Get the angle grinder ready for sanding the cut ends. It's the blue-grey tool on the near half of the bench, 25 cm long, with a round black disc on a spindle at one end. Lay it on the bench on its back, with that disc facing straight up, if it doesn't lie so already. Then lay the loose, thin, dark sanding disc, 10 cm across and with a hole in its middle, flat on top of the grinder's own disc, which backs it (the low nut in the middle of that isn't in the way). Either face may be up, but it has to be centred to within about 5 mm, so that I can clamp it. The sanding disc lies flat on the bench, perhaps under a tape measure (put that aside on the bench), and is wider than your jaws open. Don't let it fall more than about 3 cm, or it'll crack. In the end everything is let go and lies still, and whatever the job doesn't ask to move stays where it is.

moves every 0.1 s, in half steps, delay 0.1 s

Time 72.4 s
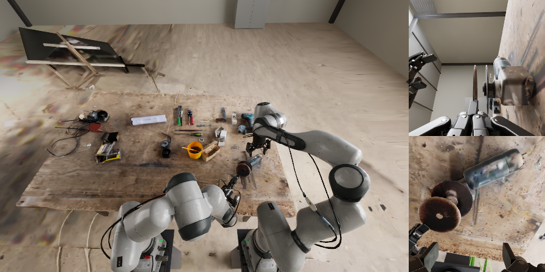C551 R584734395506594466598500517089e629645313 L558761378564499576500600501001e486649296

L519530532e520532504
L517526528e518528500
L512520519498498502519
L509512509498498502519
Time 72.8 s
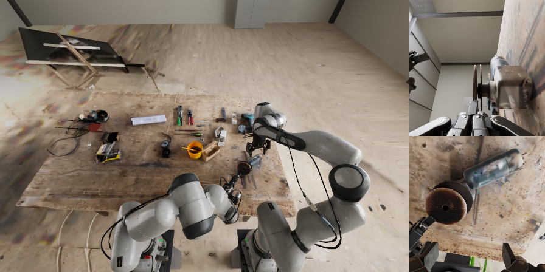C551 R584734395506594466598500517089e629645313 L560764382564499577500600501002e488652297

L506508503498498502516
L502506502498498502507
L500506502
L498506504
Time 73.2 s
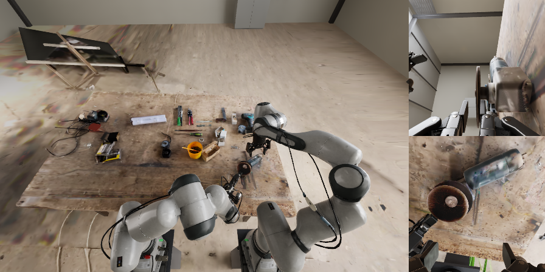C551 R584734395506594466598500517089e629645313 L561764383564499576500600501020e489653297

L498506504
L498504502
hold
hold
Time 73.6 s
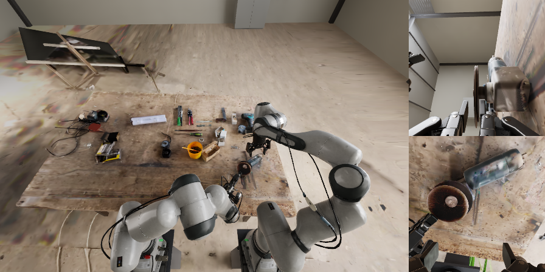C551 R584734395506594466598500517089e629645313 L561765383564501577499600500020e489653297

hold
hold
hold
L495500493
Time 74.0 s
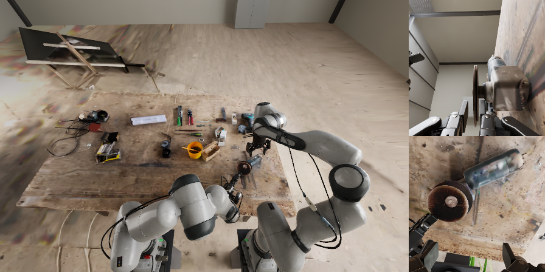C551 R584734395506594466598500517089e629645313 L561765383564501577499600500020e489653297

L489498487
L486498482
L486498482
L482496482
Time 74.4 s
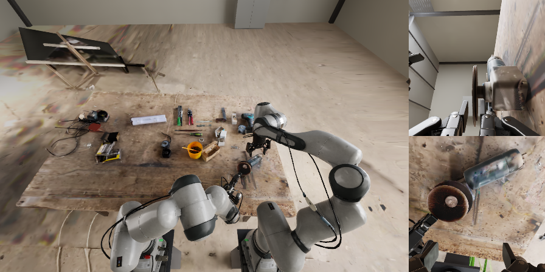C551 R584734395506594466598500517089e629645313 L561766382563501577499600499020e489653296

L480494482
L478492480e498490480
L476488477e498490478
L480486480
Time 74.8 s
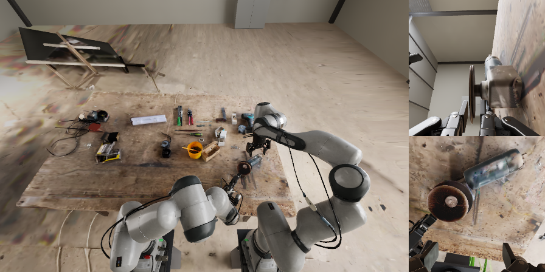C551 R584734395506594466598500517089e629645313 L559767380563502577498600499020e490653295

L484486484
L485486490
L487484495
L488484497
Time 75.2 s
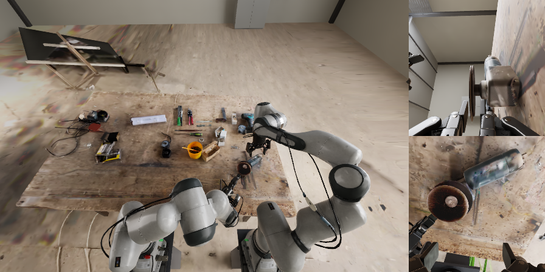C551 R584734395506594466598500517089e629645313 L558767379563502577498600499020e490653293

L492486495
L497488494
L501490494
L502494496
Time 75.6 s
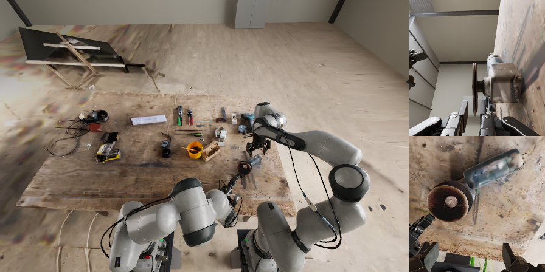C551 R584734395506594466598500517089e629645313 L557766379563501577499600500020e490653293

hold
hold
L502504500
L502506500
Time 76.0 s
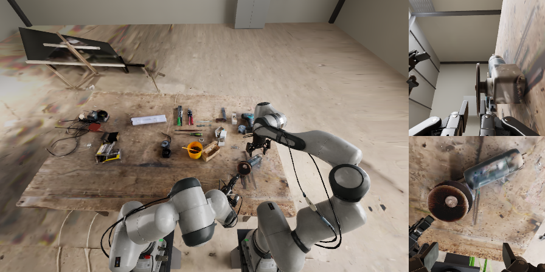C551 R584734395506594466598500517089e629645313 L557764378563500577500600500020e489652292

L502506500
L502506500
L502506500
L502506500
L502506500
L502506500
L506514497500502502480
L511524491500502502480
L511522493473500469483
L508520497447500436493
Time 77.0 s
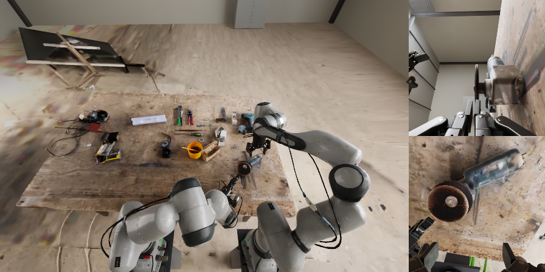C551 R584734395506594466598500517089e629645313 L557766377564501577501600498003e489652293

L508512505426498407500
L505504513417498394500
L504500517412498388500
L504496515410498386500
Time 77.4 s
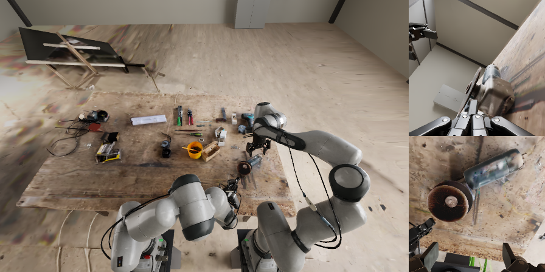C551 R584734395506594466598500517089e629645313 L557768375564501577540585465000e488652297

L505494513408498385500
L503492508408498385500
L503490508435500416500e419500656
L499486512458498445500e427500635
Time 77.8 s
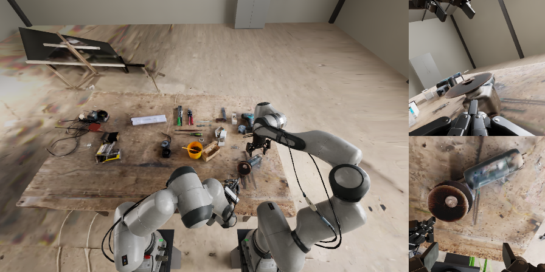C551 R584734395506594466598500517089e629645313 L558769376564501576570539440000e486653305

L492482521474496465500e444500594
L488490517486496480500
L499496508493500489500
L510498503497500492500
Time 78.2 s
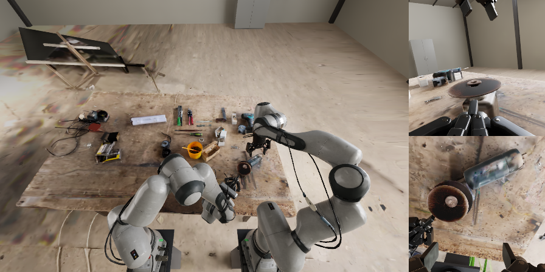C551 R584734395506594466598500517089e629645313 L558768378564501577576513437000e477652322

L513498511497500494500
L516500520497500494500
L514502522497500494500e491512523
L512504521e489512525
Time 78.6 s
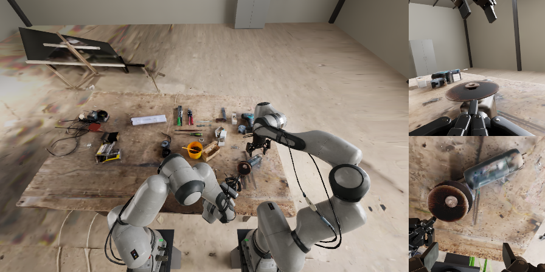C551 R584734395506594466598500517089e629645313 L560766379564500577576511436000e477652322

L510508523
L507508525
L512510523
L514510520
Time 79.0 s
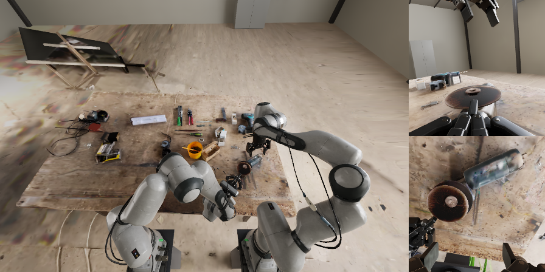C551 R584734395506594466598500517089e629645313 L560764381564498577576510436000e475652324

L514512520
L512514517
L508516515e494512519
L507518513e494512519
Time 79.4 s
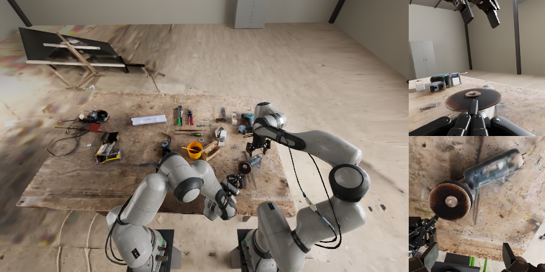C551 R584734395506594466598500517089e629645313 L562764382564498577576509436000e475652324

L505518513
L503520512
L505520511
L505518509
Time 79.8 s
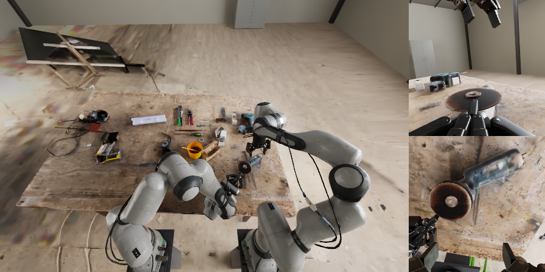C551 R584734395506594466598500517089e629645313 L562764382564499577576508436000e474653325

L505512507
L504506504
hold
hold
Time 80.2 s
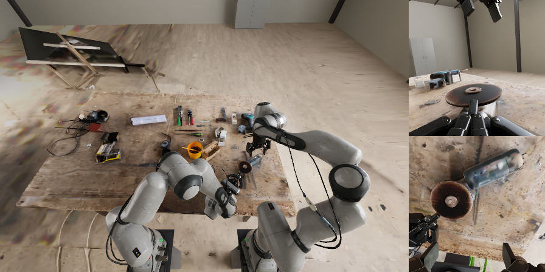C551 R584734395506594466598500517089e629645313 L562766383564500577577509436000e474654327

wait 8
L484496484
L469496469
L450486462500500500522
L438472463502500500522
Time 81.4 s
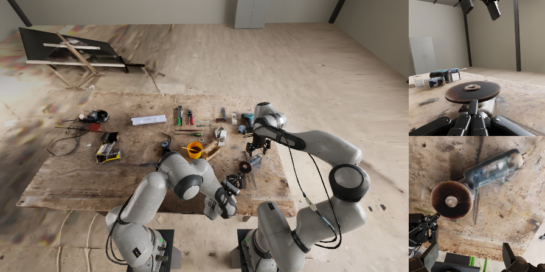C551 R584734395506594466598500517089e629645313 L562767382564501577576509436001e474654327

L433460471502498498519
L442456480502498496510
L447456484501498494519e468460495
L453460487501498494518e470466499
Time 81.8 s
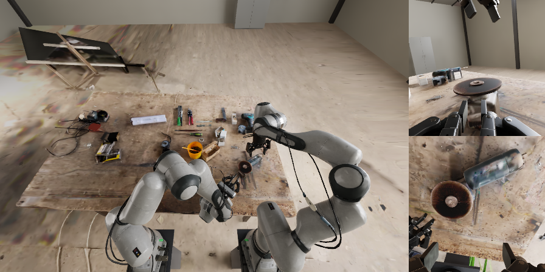C551 R584734395506594466598500517089e629645313 L555766378565502576576511436023e472650326

L457464489501498494516
L463468490501498494506
L467468490
L471468489503500494500
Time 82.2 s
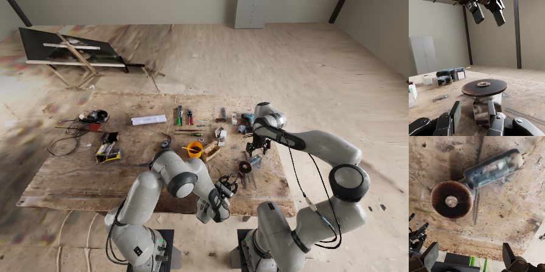C551 R584734395506594466598500517089e629645313 L550764377564503577576510436040e469647326

L471468489503500494500
L473470489503500494500
L479472492501500494500e484484498
L485476494501500492500e486488500
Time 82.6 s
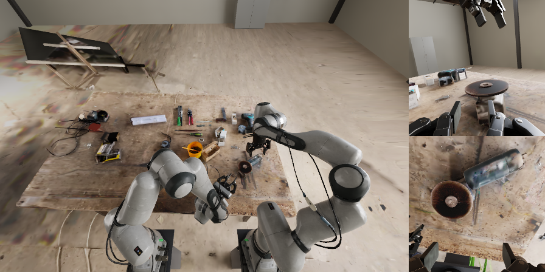C551 R584734395506594466598500517089e629645313 L548763376564503577576511436040e468646325

L486476497501500492500
L488478499503500494500
L488480497503500494500
L492482495
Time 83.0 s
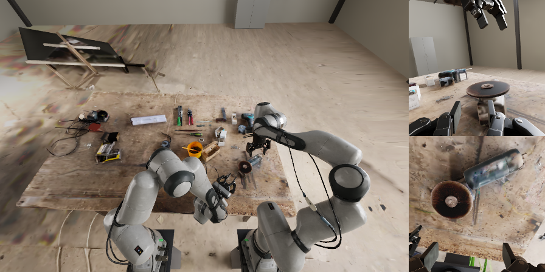C551 R584734395506594466598500517089e629645313 L547761376564502577576511436040e467645326

L494488495
L496492498
hold
hold
